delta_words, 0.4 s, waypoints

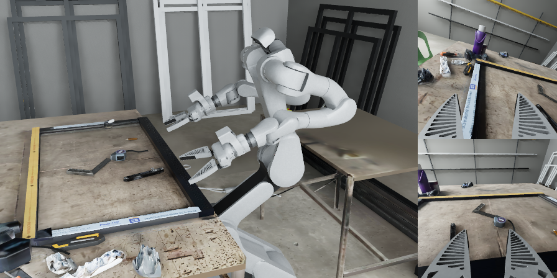R -192 651 1966, -88 42 -20, -23 0 97, 85. L -80 645 1446, -91 39 -16, -29 -30 91, 119. Base. Camera 832, 0 34 94, 100 0 0

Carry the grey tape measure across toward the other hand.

R left 104 down 14 away 38 tipaway 6 ccw 19 tipright 15 open 4 B500500501
